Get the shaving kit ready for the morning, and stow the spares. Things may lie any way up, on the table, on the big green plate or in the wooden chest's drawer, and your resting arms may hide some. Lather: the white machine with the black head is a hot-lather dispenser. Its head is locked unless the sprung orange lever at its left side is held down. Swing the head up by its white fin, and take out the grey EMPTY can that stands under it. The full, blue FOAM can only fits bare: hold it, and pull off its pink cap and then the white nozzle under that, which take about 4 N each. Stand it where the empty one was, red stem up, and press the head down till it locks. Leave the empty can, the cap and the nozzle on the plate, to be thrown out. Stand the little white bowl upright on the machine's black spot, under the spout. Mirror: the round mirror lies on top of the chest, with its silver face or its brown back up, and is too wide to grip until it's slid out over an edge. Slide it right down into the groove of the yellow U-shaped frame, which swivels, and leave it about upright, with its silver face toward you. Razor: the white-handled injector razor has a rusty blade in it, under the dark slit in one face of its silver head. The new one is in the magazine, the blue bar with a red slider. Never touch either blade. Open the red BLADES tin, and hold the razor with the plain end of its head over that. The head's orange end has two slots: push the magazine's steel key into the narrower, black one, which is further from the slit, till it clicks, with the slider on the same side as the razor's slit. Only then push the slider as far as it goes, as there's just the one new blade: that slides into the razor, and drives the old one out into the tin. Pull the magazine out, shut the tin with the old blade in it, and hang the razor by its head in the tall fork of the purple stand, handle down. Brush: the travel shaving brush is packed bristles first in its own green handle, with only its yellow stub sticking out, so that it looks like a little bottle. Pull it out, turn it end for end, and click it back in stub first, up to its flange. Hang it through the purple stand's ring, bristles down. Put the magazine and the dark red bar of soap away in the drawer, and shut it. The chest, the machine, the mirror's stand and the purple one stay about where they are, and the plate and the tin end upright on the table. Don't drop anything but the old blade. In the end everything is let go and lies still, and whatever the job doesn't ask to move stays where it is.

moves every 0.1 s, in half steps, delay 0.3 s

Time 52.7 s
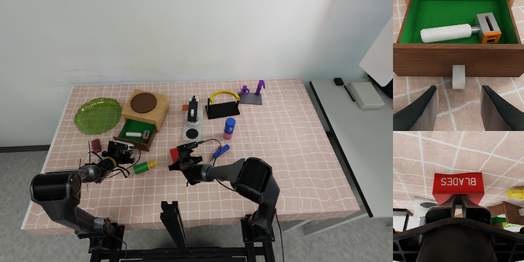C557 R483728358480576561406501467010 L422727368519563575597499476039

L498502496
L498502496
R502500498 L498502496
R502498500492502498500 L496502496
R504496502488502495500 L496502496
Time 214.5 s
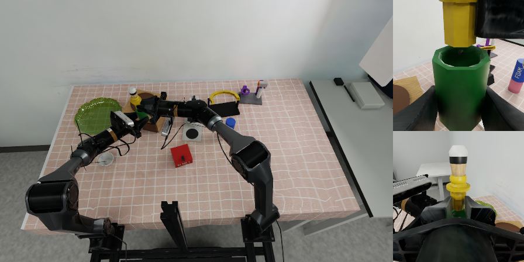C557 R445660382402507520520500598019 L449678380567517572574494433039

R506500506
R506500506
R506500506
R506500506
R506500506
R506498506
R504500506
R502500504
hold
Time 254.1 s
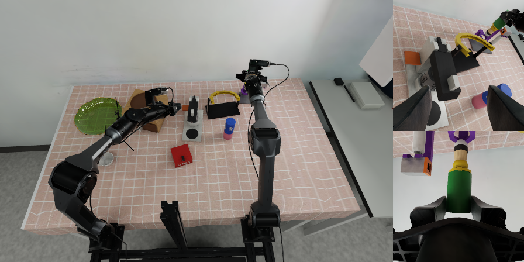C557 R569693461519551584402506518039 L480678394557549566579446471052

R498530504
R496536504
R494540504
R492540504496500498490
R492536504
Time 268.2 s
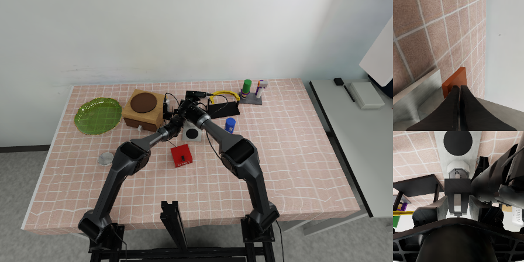C557 R495705406506583555400502508035 L486724431516549586507413548000

R502494510504500504486 L492538496492500502500
R500496508 L492538496492500502500
R500496508 L492538496492500504500
R500496508 L492538496492500502500
R500496508 L492538496492500502500
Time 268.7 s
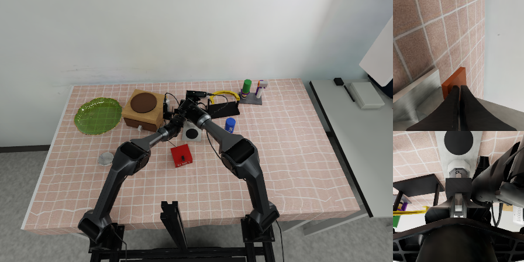C557 R495705407506583556400502508011 L486724432517548586507412548000

R500494508 L492538496492500502500
R500496508 L492538496492500502500
R500496506 L492538496492500502500
R500496506 L492538496492500502500
R500496508 L492538496492500502500
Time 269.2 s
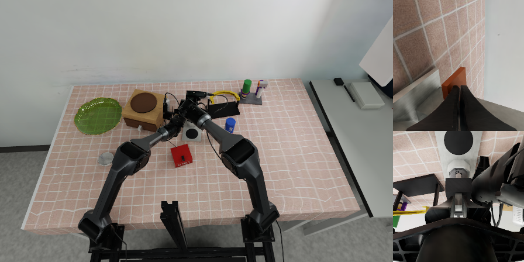C557 R495705407506583556400502508011 L486724432517548586508412548000

R500496508 L494534496494500502500
R500496506 L494528496
R500494506 L496522496
R500496506 L496524496
R500494508 L496524496
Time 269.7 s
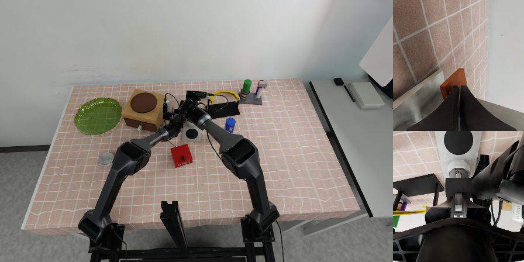C557 R495705407506583556400502508011 L486726431517549586508413548000

R500496508 L496524496
R500496506 L494524496
R500496506 L496524496
R500494508 L496524496
R500492508 L496524496
R500486510 L496524496
R500480510 L496524496
R499474512 L496522496
R501466514 L496522496
R501460514 L496522496
R501454516 L496522496
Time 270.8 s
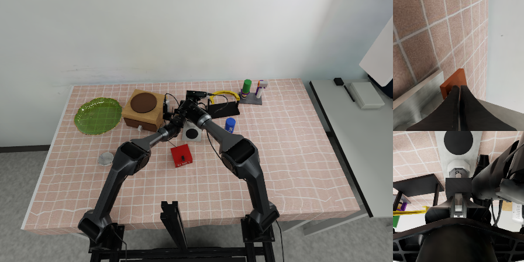C557 R495705407506583555400502508011 L486726432517549586507413548000

R501450518506500502500 L496522496
R503446518508500502500 L496522496
R503446518510498502500 L496522496
R503448518510498502500 L496520496
R503450518510498502500 L496520496
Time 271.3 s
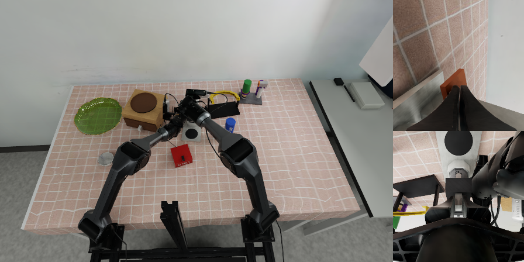C557 R494704407506585552400502508011 L486726432516549586507413548000

R503454516512498503500 L496522496
R503456516512498503500 L496520496
R503456516512498503500 L496520496
R503456516512498503500 L496518496
R503458516512498503500 L496514496
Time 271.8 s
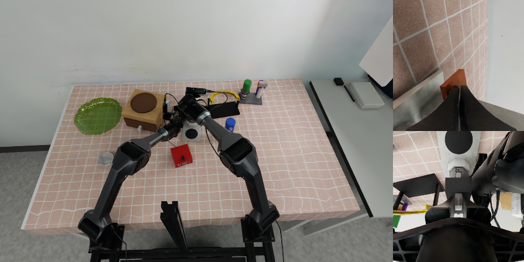C557 R494702407506585552400502509011 L486726432516549586507413548000

R503456516512498503524 L496502496
R503456516512498503524 L496490496
R504456508510498502514 L494476494
R502462498 L496460494
R501456486 L498446490
R499450478 L501436484
R499452476 L499426476
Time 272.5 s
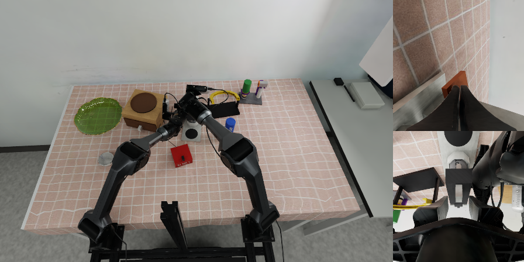C557 R495699409505583555400501508034 L485725431515551585509414550000

R499458476 L499414470506500496500
R499470482 L499414474508500496500
R499476488 L505420478508500496500
R498482492 L507434486508500496500
R500482492 L506444494508500496500
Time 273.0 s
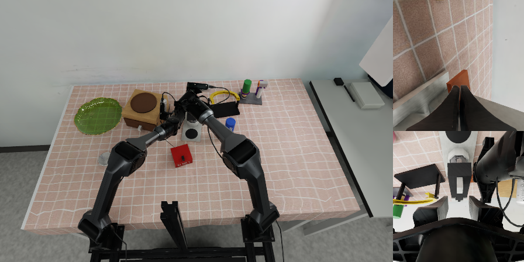C557 R495693407505582556400500509034 L482722427514555582509416554000

R500484494 L506450498508500496500
R500484494 L506450500508500496500
R500484492 L506448502510500496500
R500484492 L508448502510500496500
R500484494 L508446502510500496500
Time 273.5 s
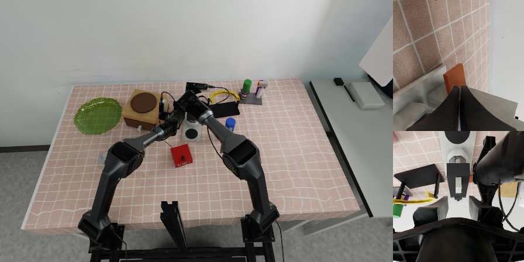C557 R494692406505582556400500508034 L482719424515555582509417555000

R500484494 L508446502510500496500
R500484492 L508446502508500496500
R500484492 L508446502508500496500
R500484492 L508446502510500496500
R500484492 L508444504510500496500
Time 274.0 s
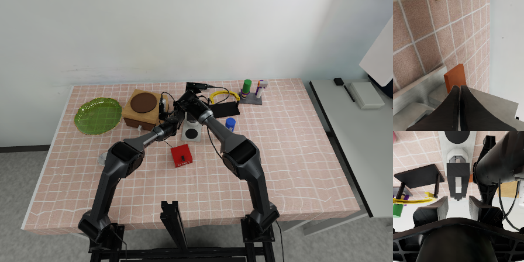C557 R494692406504582557400500508034 L482720424515555582509417554000

R500484492 L508444504510500496500
R500484494 L508446502510500496500
R500486494 L508446502510500496500
R500490496 L508444502510500494500
R500494498 L508446502510500496500
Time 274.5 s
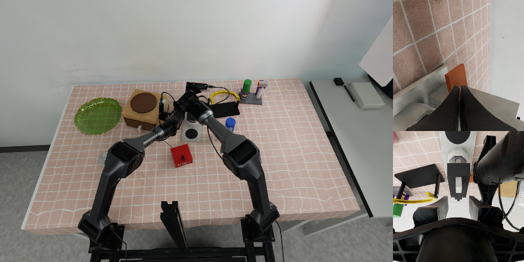C557 R495692406505582556400500508034 L482720424515556582510417555000

R498496498 L508446502510500496500
L508446502510500496500
R500496498 L508446502510500496500
L508446502510500496500
L508446502510500496500
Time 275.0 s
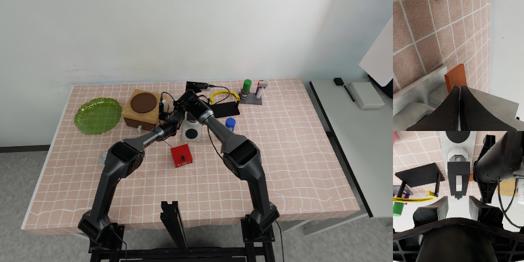C557 R495691406505582557400500508034 L482720424515555582509417555000

L508446502510500496500
L506454502508500496500
L504462502506498498500
L504464502506498498500
L504464502506500498500
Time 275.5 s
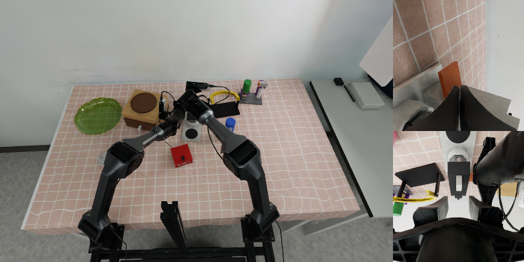C557 R495691405505582557400500508034 L483717424515554583509416553000

L506464502506500496500
L506464504506500496500
L506464504506500496500
L506464502506500498500
R498504498 L506466504506500496500
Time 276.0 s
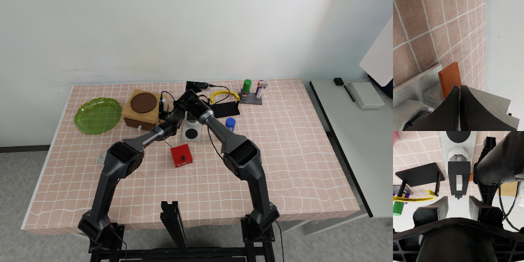C557 R495690405505582557400500508034 L482717424515554583509416554000

R498504496502502500500 L506468504506500496500
R496510492504502498500 L506474504506500496500
R496518490506504498500 L506482504506500496500
R494522490510504498500 L504490504506500496500
R492522490510502500500 L504500504
R494516494510502502500 L504504502
R494510496508500502500 L504502502
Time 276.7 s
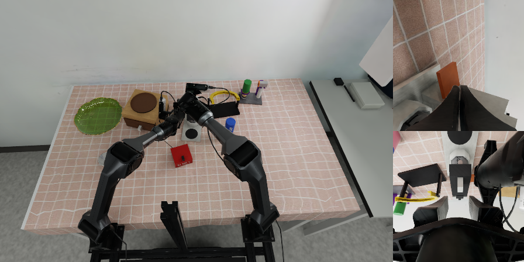C557 R495691404507581558400502509034 L482717425515553583508415553000

R498506502 L504494502
R500504504 L506488502
R498504504 L506486502
R498504502 L504486502
R500504502 L506486502
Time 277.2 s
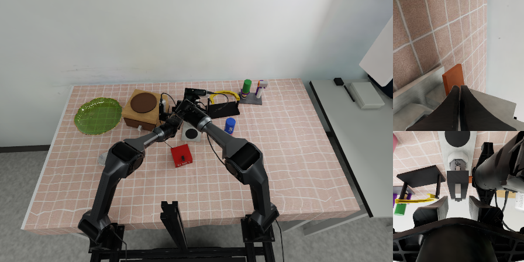C557 R494693402507579561400501510034 L482720425515553584507415552000

R500504502 L506486502
R500506502 L504486502
R500506502 L504484502
R500506502 L504484502
R498506502 L504484502
R498504504 L504484502
R498504502 L504484502
R500504502 L504484502
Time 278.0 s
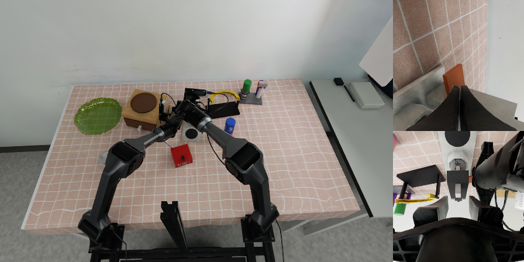C557 R494693402506578562400501509034 L482720425515553584507415552000

R500504502 L506484502
R500504502 L504486502
R500504502 L504486502
R500504502 L504486502
L504486502
L504486502
L504486502
L504486502
L504486502
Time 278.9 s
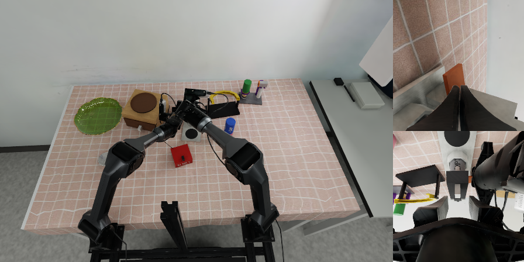C557 R494694402506578562400501509034 L482720425515553584508415552000

L504488502
L504486502
L504486502
R500502502 L504488504
R500504504 L506490508
R502510508 L507496518
R501516514 L509506528
R503524520 L507522530
R503532522 L507530530
R503538524 L501534522
R503536524 L499532516
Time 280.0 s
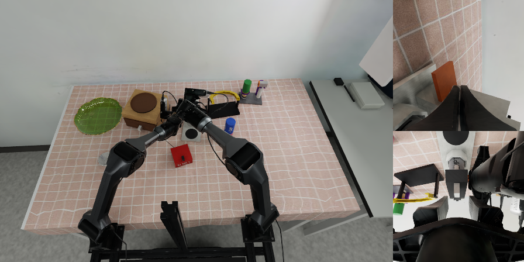C557 R493694403505578563400500509034 L484719428516551584508414550000

R503532522 L500530508
R503528520 L500528506
R501520514 L500524506
R502516510 L500528504
R500510508 L498528502
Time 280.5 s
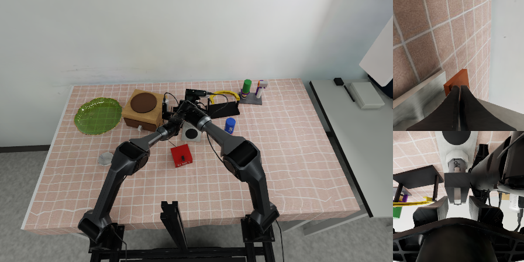C557 R494699407506578562400500509034 L485725431516552584508414551000

R500510506 L498530500
R502510506 L498530498
R502508506 L496530498
R502508506498502498474 L496530498
R500508506498502498474 L496530496
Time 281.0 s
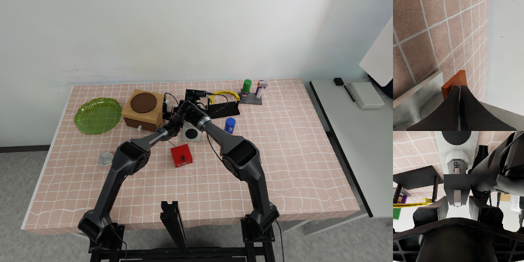C557 R494700407506578562400500509034 L485725432516550585507413549000

R500508504498502500487 L498530496
R498508504 L498530496
R500508504 L496530496
R498508504 L496530496
R498508504 L496530496
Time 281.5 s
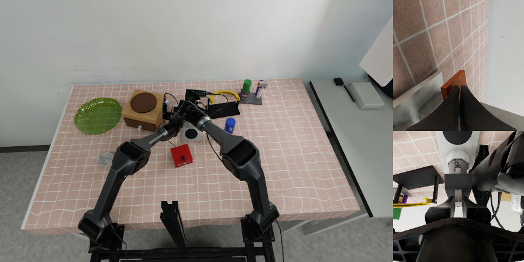C557 R494700408506578562400500509011 L485725432516549585507413549000

R500508504 L498530496
R500508504 L498530496
R500508504 L496528496
R498508504 L496526496
R498508504 L496526496
R500508504 L496524496
R500508504 L498526496
R498508504 L498524496
R498508504 L496522496
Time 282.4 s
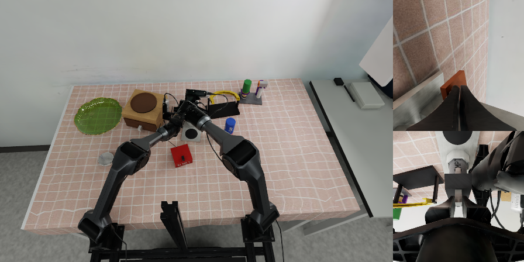C557 R494700408506578562400501509011 L485726432516550585507413549000

R500508504 L496524496
R500508504 L498524496
R498508504 L498524496
R498508504 L498524496
R500508504 L496524496
R500508504 L496524496
R498506504 L496524496
R500508504 L496524496
R500508504 L498524496
R498508504 L498524496
R500508504 L498524496
R500508504 L496524496
R500508504 L496524496
R498508504 L496524496
R498506504 L498524496
R500506504 L498524496
R500506504 L498522496
R498506504 L496522496
R500506504 L496522496
R500506504 L496522496
R500506504 L498522496
R500506504 L498522496
R500504504 L498522496
R500498506 L496522496
R500492508 L496520496
R500484508 L496522496
R502478510 L498522496
R501474512 L498522496
R501470512 L496522496
R501470512 L496522496
R501470512506500502500 L498522496
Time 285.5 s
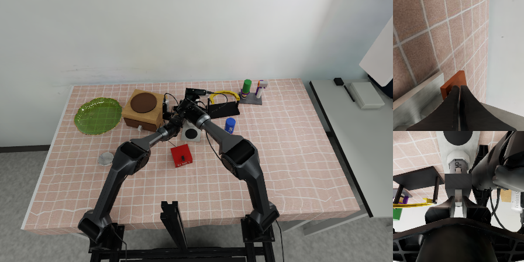C557 R494700408507580560401501510011 L485726432516549585507413549000

R501470512508500502500 L498522496
R501472512508500502500 L498522496
R502472510508500502500 L498520496
R502472510508500502500 L496520496
R502472510508500502500 L496516496
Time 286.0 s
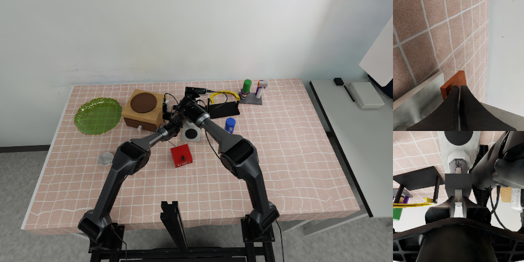C557 R494699408508581559401502510011 L485726432516549585507413549000

R502472510508500502500 L498512496
R502472510508500502524 L498500496
R502474510508500502524 L496488496
R500480498504498500513 L496474496
R499490484 L498460496
R497484472 L498446490
R496478464 L499432486
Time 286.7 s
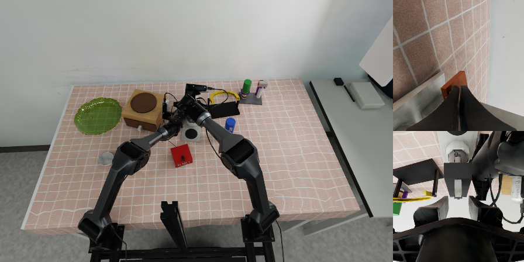C557 R495695411507578562401500510033 L485726432516551585508414550000

R496482462 L495426476
R496488462494500498500 L495414472508498496500
R495500470492500496500 L499414476510498496500
R497508476492500496500 L503420480510500494500
R497512478492500496500 L502432490510500496500
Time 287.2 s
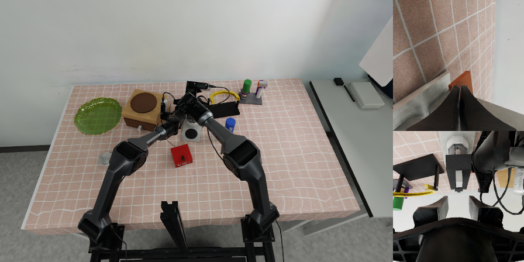C557 R495690409506576564401499510034 L483724428515555582509417555000

R499514482494500498500 L500440498510498496500
R499514482494500498500 L504444504510498496500
R499514482494500498500 L504444504510498496500
R499514482494498496500 L504444504510500496500
R499514482492498496500 L504444504510498496500
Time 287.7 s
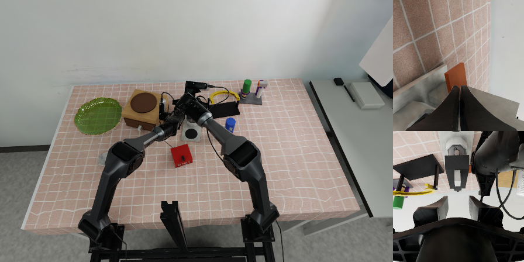C557 R494688407506577564401499510034 L483720424515555582508417555000

R497514482492498496500 L504444504510498496500
R497514482494498496500 L504444504510498496500
R497514482494498496500 L504444504510498496500
R497514482492498496500 L504444504510498496500
R497514482492498496500 L502452504508500496500
R497514482494498496500 L502466504506500498500
R497514482494500498500 L502482504
R497514482492500498500 L500490504
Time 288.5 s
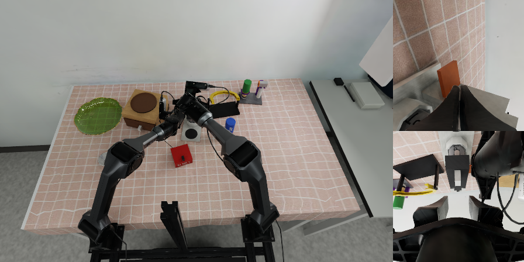C557 R494688407506576564401499510034 L483716424515553583508415553000

R497516482492498496500 L500492504
R499516482492498496500 L500492502
R497516482492500496500 L500492502
R497514482494500496500 L500492502
R497514482494500498500 L500492502
R497516482492498498500 L500492502
R499516482492498496500 L500492502
R499516484492498496500 L500492502
R497516482492498498500 L500494502
R499516482492498498500 L500494502
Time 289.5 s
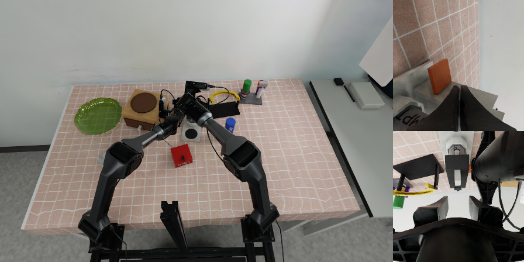C557 R494688407506576564401499510034 L483714425515552584507415552000

R499516482492500498500 L500496502
R497516482492500496500 L500496502
R501514482492498498500 L500496500
R503512480492498498500 L498494498
R513502477492498498500 L493490488
R525492473492496498500 L487490479
R548474460494494498500 L480488467500500502500
R564458451494490500500 L476488459498500504500
R583444436496488502500 L477492445500502510500
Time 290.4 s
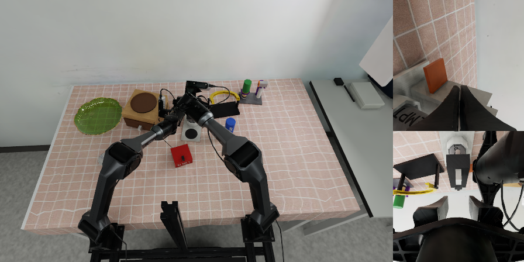C557 R495687407505576564400499510034 L483712424516551585508414551000

R594436424496486502500 L479496437501502516500
R599440409498484502500 L491504431507504526500
R599444399500482502500 L499512430510506537500
R596458386504480500500 L509512430514510543500
R592464380506480500500 L513512433518512547500
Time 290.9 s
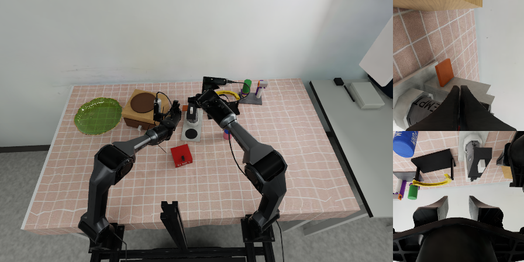C557 R512673397501576565400497505034 L478708414513551585514414550000

R584480372510480498500 L515504435520512547500
R579490366512480499500 L515498437524512547500
R569508363514480497500 L519492437526514545500
R559518363516480497500 L523488439528516545500
R542532376516482495500 L536492456526516539500
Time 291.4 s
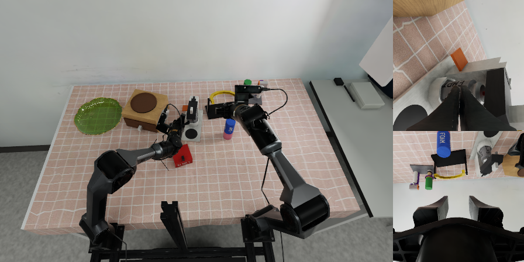C557 R533659374493569572400496494034 L482709400506545589543418538000

R529540389516482495500 L547498470524514533500
R516540421512486495500 L552514495517508523500
R503538446508488496500 L553530513511504515500
R493526472502492498500 L541530520506502508500
R493524488496494500500 L527526517502502506500
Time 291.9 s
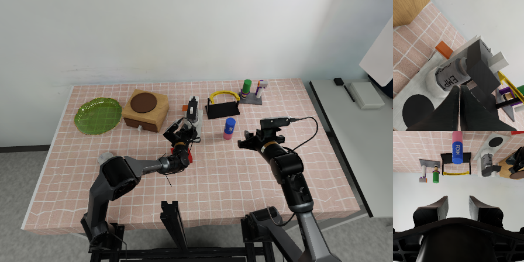C557 R547659348488557581401501484034 L490706390508530595566427518000

R490522496494496500500 L514520509
R490522496494494502500 L506516504
R490522496494496502500 L502516502
R490520496494496502500 L502516500
R488520497494496502500 L500514500
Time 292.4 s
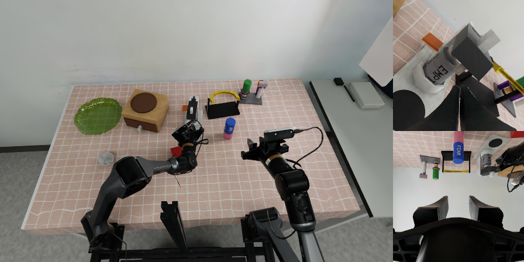C557 R548660343487553584402503482034 L497709392508526596569429514000

R490520498494496502500 L500512500
R492520498494496502500 L500510500
R490520498494496500500 L500508500
R488520497494494502500 L500508500
R490520498494496502500 L500508500
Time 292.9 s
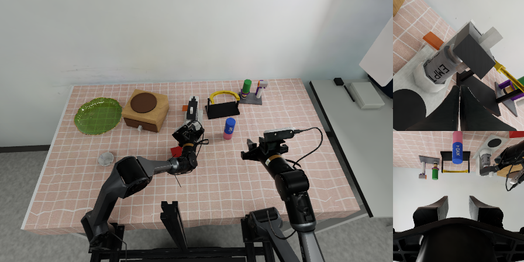C557 R548661343487553584402503482034 L497710392508527596570430514000

R490520498494496502500 L500510500
R490520498494496502500 L500508500
R490520498494496502500 L500508500
R490520498494496502500 L500506500
R490520498494496502500 L500506500
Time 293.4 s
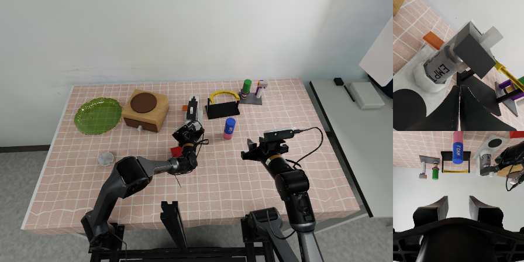C557 R548661343486553584402503482034 L497710392508527596570430514000

R490520496494496502500 L500506500
R490518498496496502500 L500506500
R492512498 L500504500
R492508498
R494506498
R496504498
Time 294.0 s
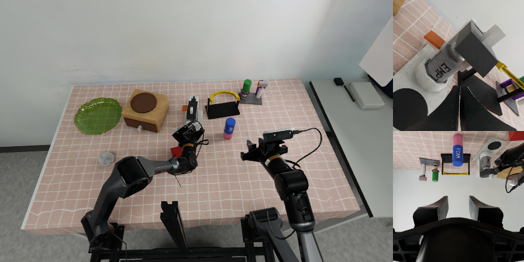C557 R548662343486555583402503482034 L497711392508527596570430514000

R498504498
R498506498
R496506498
R496506498
R496506498
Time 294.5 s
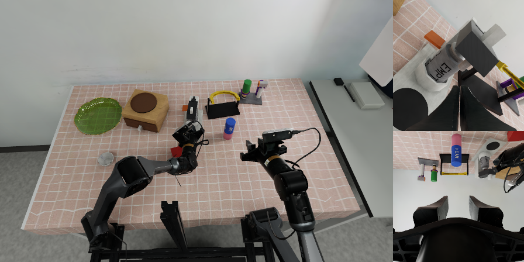C557 R547662343485554583402503481034 L497711392508527596570430514000

R498506500
R498506500 L500502504
R498506498 L502502508
R496506498 L501504522
R496506498 L500504536
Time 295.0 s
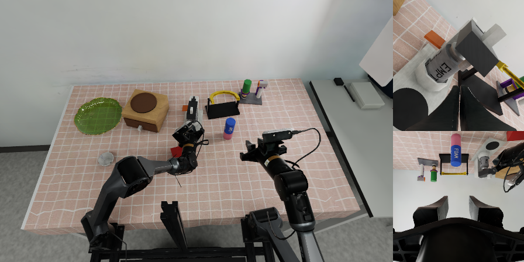C557 R547662343485554583402502481034 L497711392508527596570430514000

R496506498 L502494538502500500500
R498506500 L498486538
R498506500 L499470526504500500500
R498506498 L499458516506500498500
R498506498 L497448512510500498500
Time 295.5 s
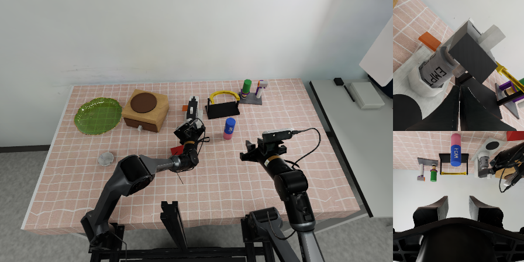C557 R547662343485554583402502481034 L499711397508526596570430513000

R498506500 L497432512514498497500
R498506500 L497418516520498495500
R498506498 L497406520524498493500
R498506498 L495402526524498493500
R498506500 L495402530524498493500
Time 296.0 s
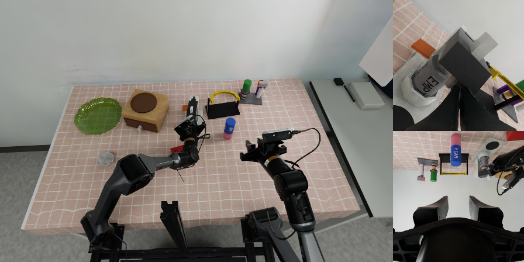C557 R547662343485554583402502481034 L499707399508523597572431510000

R498506498 L494406534524498493500
R498506498 L492412536524498493500
R498506498 L494420540524498495500
R498506498 L494428544522498495500
R496506498 L494438548520496497500
